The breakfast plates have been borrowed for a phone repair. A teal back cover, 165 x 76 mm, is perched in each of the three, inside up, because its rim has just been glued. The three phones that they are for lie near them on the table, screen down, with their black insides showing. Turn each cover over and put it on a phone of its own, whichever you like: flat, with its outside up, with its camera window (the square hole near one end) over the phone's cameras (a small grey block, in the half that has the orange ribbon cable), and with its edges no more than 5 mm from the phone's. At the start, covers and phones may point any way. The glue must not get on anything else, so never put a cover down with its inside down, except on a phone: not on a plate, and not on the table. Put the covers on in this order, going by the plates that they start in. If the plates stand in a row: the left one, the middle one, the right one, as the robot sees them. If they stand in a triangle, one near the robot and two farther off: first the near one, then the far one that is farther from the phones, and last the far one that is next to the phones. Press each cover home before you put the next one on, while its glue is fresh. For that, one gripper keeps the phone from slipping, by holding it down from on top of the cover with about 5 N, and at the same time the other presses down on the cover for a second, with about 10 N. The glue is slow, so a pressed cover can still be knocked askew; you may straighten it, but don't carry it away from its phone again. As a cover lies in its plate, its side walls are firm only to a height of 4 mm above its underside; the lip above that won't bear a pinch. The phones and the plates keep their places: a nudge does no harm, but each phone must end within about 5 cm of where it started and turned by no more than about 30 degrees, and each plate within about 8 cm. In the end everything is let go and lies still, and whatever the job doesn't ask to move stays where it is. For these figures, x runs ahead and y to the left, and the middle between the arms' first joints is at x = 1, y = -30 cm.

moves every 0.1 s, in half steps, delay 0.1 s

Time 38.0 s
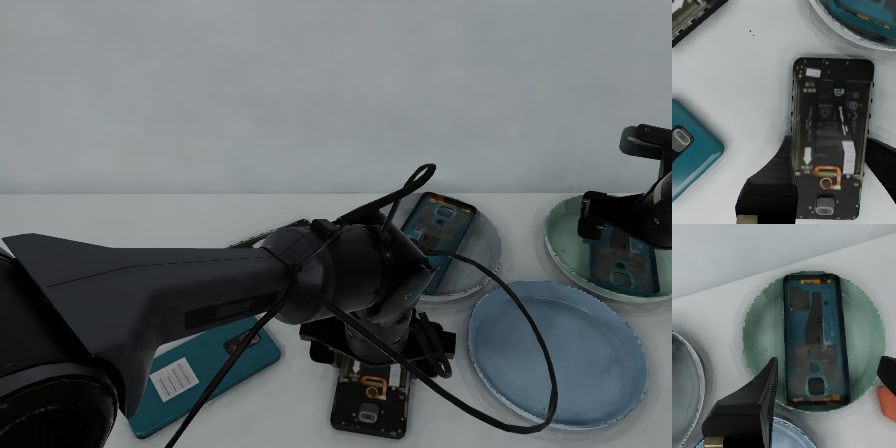C543 R589616362516587546595499470099 L512628330505596526599499483072

L485498480
L490498487500498500520
L494498492500498500520
L498496496502498499511
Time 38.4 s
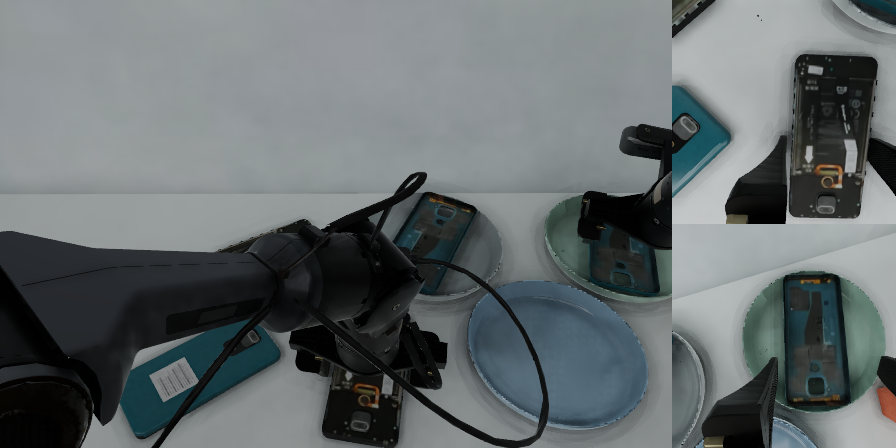C543 R589616362516587546595499470099 L510628328505597525599499483085

L499496498
L499496498
L499496498
L498496496
